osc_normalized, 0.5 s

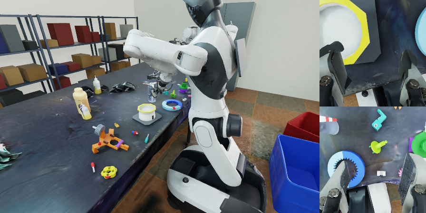R 382 -356 379, 52 -3 -85, -20 -98 -8, 62. L 331 43 188, 51 -14 -85, -27 -96 0, 63. Camera -279 985 684, 46 -75 -47, -85 -53 0

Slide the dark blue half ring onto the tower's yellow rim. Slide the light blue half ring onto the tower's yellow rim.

[-0.117, -0.192, -0.151, 0.143, 0.049, -0.192, -0.01, -0.126, -0.255, -0.172, 0.000, 0.018, 0.073, -0.03]
